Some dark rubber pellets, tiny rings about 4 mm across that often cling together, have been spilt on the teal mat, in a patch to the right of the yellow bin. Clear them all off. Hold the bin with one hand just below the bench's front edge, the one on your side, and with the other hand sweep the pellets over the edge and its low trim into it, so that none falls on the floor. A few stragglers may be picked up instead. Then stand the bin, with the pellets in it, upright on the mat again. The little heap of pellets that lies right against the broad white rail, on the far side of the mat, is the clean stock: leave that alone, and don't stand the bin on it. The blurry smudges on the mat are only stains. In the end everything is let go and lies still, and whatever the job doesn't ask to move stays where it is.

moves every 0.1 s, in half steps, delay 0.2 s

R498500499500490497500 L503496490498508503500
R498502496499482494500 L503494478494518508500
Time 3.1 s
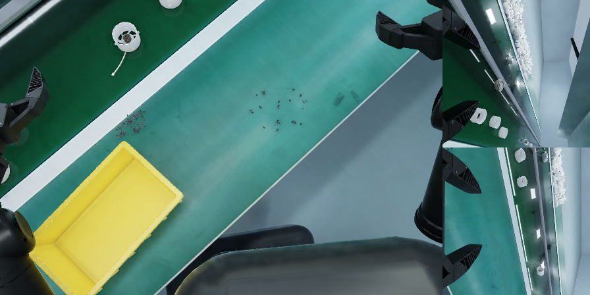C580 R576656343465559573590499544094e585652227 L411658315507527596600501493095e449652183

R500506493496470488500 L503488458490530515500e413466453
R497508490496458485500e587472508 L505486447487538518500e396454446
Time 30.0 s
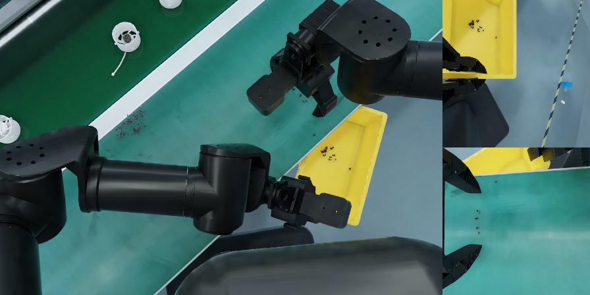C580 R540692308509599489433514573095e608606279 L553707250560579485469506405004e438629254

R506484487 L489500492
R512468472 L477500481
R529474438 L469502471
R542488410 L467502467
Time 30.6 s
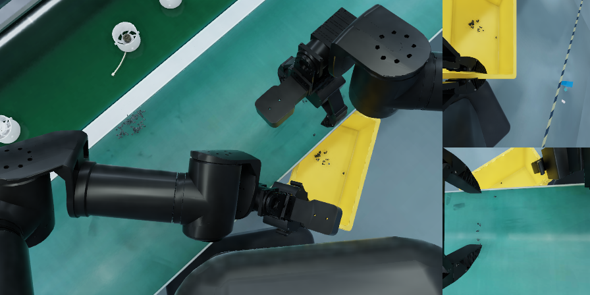C580 R544688299509599490434514574095e615604275 L548707246560579486469506405004e434629252

R527516434
R508534469
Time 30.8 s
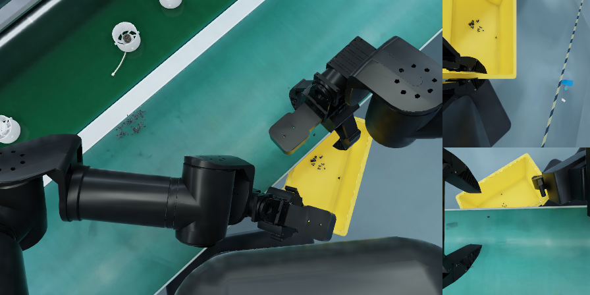C580 R549688289509599490434514574095e620603271 L547707245560579485469506405004e432629251

R505530489
R511520488
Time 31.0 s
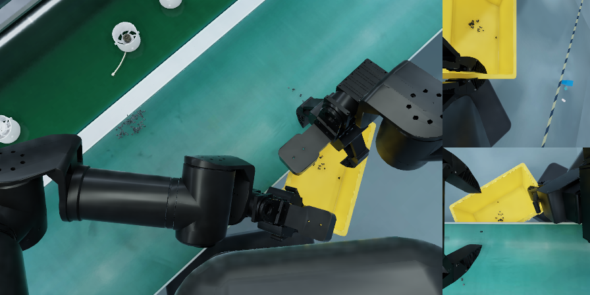C580 R552690283509599489433514573095e623604268 L547707245560579485469506405004e432629251

R521510481
R529504469
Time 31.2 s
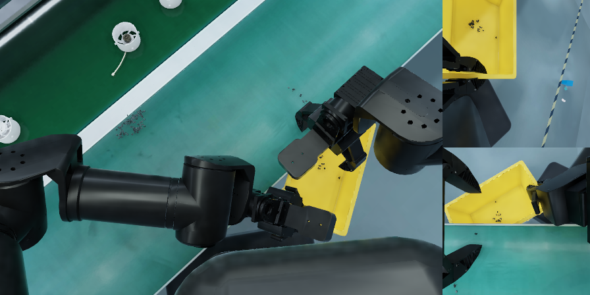C580 R552693282508599489433514573095e623605267 L547707245560579485469506405004e432629251

R530502465497500498500
R525500468493500495500
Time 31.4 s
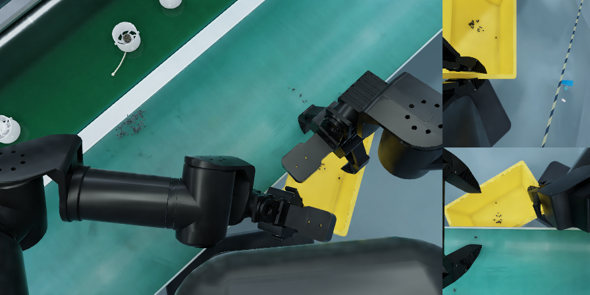C580 R554693280508599490433513573095e625604266 L547707245560579485469506405004e432629251

R522498476493500493500
R521496478493500493500
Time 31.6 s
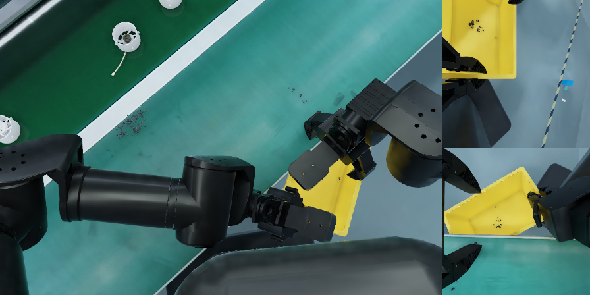C580 R556693277509599489433514573095e627603264 L547707244560579485469506405004e432629251

R519498479492500494500
R522498476492500494500
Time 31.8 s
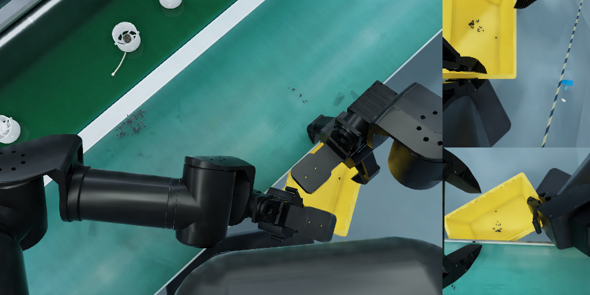C580 R558692276511599487433517573095e627603264 L547707244560579485469506405004e432629251

R500478510
R482456536503500500500
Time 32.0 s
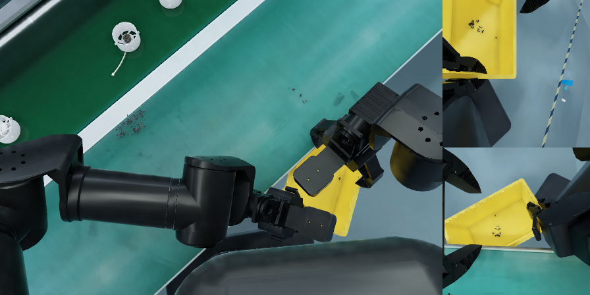C580 R560692273513598484434521572095e628603263 L547707244560579485469506405004e432629251

R448468591507500505500 L505500506
R430490624508500506500 L514500512
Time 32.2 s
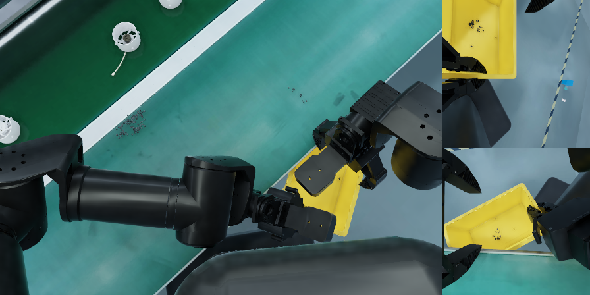C580 R560690274514597483434522572095e627602264 L547707244560579485469506405004e432629251

R424500642510502507500 L519500521
R427500637510502507500 L525500527
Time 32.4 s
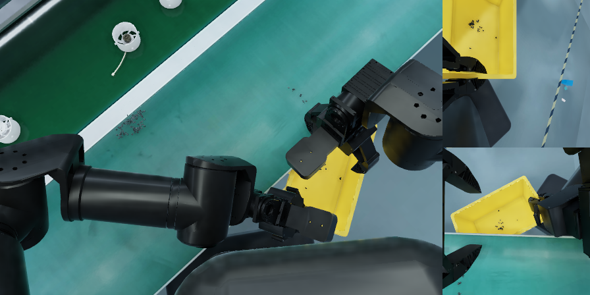C580 R554687283513598484433520572095e623602269 L548707245560579485469506405004e433629252

R448516601507502505500 L523500526e522508501
R468532563 L522498525e520508499
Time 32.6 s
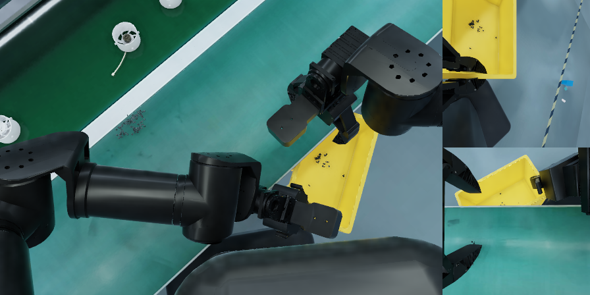C580 R546688296510599487433517572095e616604275 L550707247560579485469506405004e435629252

R493532520 L512500514
R507520497 L503500507
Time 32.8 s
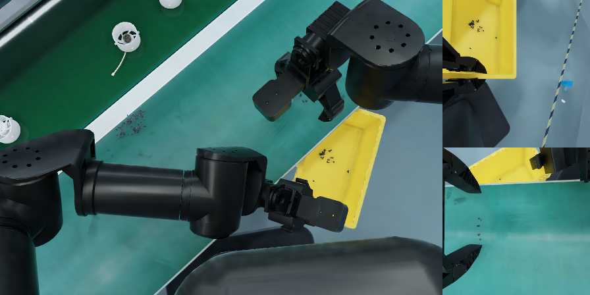C580 R541690305509599489433514573095e611605278 L552707249560579485469506405004e437630253

R521510478
R530504468 L498502503
